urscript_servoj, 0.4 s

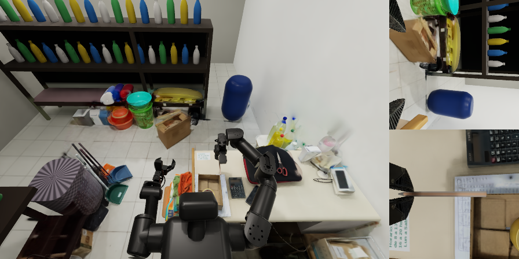R joints -97 -34 90 -67 8 -56 85, 534 -190 158, 10 -7 -99, 2 100 -7, 7. L joints -2 9 1 -120 9 42 -5, 594 209 94, 95 -16 -26, -17 -99 1, 95. Camera -128 19 1186, 69 -2 -73, -1 -100 1
servoj([-1.6872, -0.5984, 1.5783, -1.1651, 0.1470, -0.9825, 1.4917]) # right
rq_move(235) # right
servoj([-0.0357, 0.1582, 0.0092, -2.1000, 0.1567, 0.7402, -0.0917]) # left
rq_move(0) # left

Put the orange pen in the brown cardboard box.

servoj([-1.7225, -0.7950, 1.6011, -1.8313, 0.0838, -0.5927, 1.6388]) # right
rq_move(255) # right
